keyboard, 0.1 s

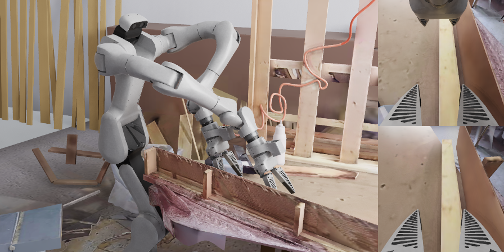R 360 804 1440, 48 79 -38, -63 0 -78, 98. L 176 805 1589, 40 85 -34, -65 0 -76, 96. Base. Camera 877, 0 34 94, 100 0 0

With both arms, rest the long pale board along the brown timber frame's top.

R> a2 f5 s4 L> d1 f4 s3
